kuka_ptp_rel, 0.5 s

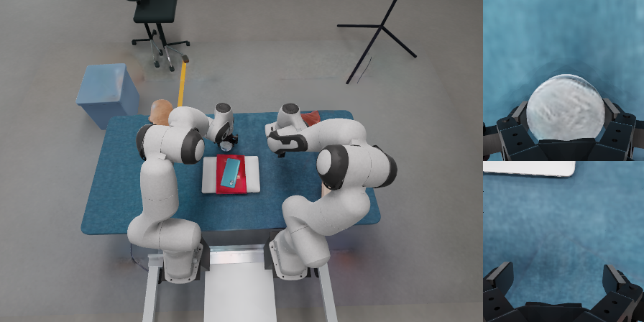R joints -74 17 74 -143 -27 144 -115, 466 -231 114, 0 1 -100, 100 3 0, 85. L joints -8 32 -12 -118 13 149 -72, 551 49 21, 0 1 -100, -4 -100 -1, 65. Camera -189 -10 1253, 46 -2 -89, -3 -100 1

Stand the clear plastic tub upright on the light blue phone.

L: PTP_REL {A1 0.43, A2 -2.24, A3 -0.58, A4 -0.42, A5 -0.73, A6 -1.74, A7 0.53}
L: GRIP(24.8)
